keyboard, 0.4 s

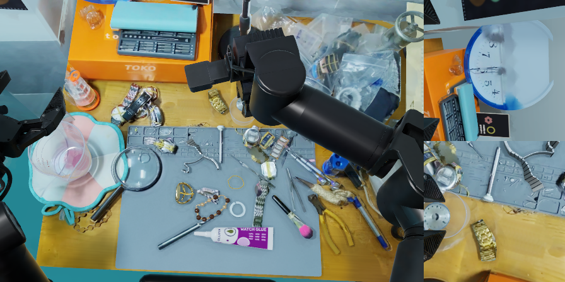R 76 911 358, 0 100 0, -20 0 98, 35. L -326 748 345, 29 28 92, 95 2 -30, 103. Camera 987, 0 96 28, 100 0 0

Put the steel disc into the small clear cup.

R> d1 f13 x35
